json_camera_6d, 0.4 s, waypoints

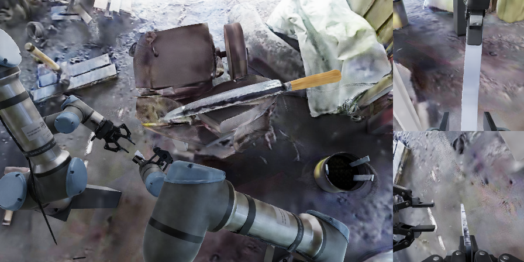R -223 132 1170, -33 -13 93, 71 62 34, 8. L -299 72 1241, 71 60 36, -59 79 -14, 42. Camera 1431, -14 -26 -96
{"right": {"position": [-0.223, 0.132, 1.170], "rotation": [0.623, -0.774, 0.113, 0.707, 0.619, 0.342], "gripper": 0.008}, "left": {"position": [-0.299, 0.072, 1.241], "rotation": [0.371, 0.110, -0.922, -0.594, 0.792, -0.144], "gripper": 0.042}}

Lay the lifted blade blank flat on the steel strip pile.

{"right": {"position": [-0.223, 0.132, 1.170], "rotation": [0.623, -0.774, 0.113, 0.707, 0.619, 0.342], "gripper": 0.000}, "left": {"position": [-0.295, 0.084, 1.240], "rotation": [0.359, 0.110, -0.927, -0.606, 0.783, -0.142], "gripper": 0.042}}
